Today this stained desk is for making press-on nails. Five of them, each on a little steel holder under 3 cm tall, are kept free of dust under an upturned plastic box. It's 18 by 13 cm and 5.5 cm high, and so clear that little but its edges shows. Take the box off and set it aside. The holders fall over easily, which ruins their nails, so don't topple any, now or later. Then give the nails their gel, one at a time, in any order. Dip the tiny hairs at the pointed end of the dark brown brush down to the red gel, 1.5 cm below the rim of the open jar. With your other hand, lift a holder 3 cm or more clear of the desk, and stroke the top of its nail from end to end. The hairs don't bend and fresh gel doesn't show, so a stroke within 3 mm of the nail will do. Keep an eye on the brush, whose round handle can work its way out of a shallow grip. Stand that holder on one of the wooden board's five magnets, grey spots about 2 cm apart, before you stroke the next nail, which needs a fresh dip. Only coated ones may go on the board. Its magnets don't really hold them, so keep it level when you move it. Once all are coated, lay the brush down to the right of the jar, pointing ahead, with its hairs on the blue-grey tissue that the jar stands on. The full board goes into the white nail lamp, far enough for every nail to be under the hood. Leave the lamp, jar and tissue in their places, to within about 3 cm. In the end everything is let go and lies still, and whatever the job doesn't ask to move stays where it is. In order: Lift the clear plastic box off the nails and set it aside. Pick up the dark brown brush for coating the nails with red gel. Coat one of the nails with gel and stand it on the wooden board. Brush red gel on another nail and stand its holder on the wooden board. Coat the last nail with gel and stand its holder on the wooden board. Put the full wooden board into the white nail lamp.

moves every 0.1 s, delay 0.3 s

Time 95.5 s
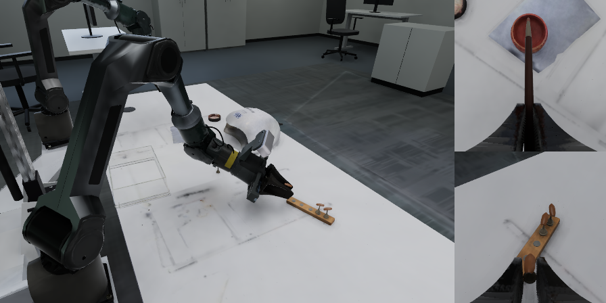C530 R536603388587545479476501403010 L444582505526596485455498411006

R500504494
R500503496
R499502497
R499502498
R499502498
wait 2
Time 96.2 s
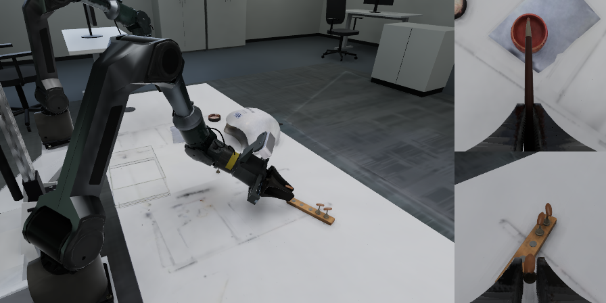C530 R536604387586545477475500403010 L444582505526596485455498411006

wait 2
R505502499
R510504498
R517507497
R521507500
R522506503
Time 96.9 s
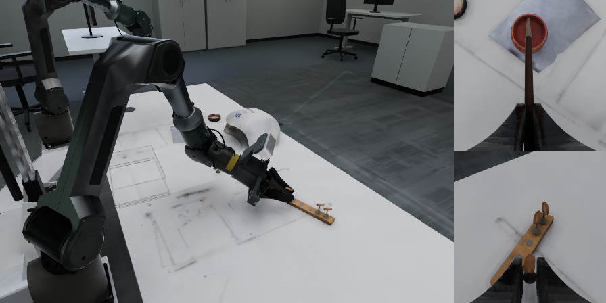C530 R536605386586545477474499403010 L444582505526596485455498411006

R515504506
R512503506
R511502506
R512502506
R512502506
